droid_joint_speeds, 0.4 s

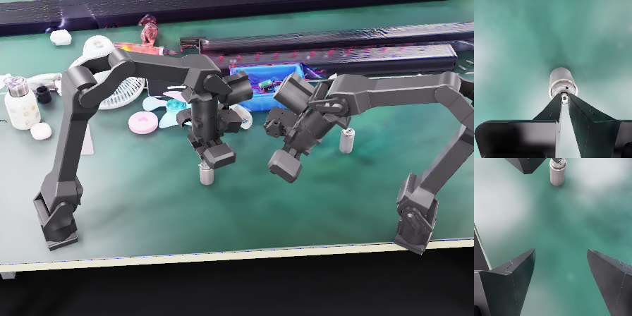R joints 10 73 52 -40 0 1, 111 -92 128, 18 45 -88, 93 -37 0, 53. L joints 4 111 84 -65 0 1, 175 74 68, -1 3 -100, -87 -48 -1, 5. Camera -828 -13 1036, 72 1 -69, 1 -100 0

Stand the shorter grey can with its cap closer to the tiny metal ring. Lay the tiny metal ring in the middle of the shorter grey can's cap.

[0.00, 0.00, 0.00, 0.00, 0.00, 0.00, 0.38, 0.00, 0.01, 0.01, -0.01, 0.00, 0.01, 0.77]
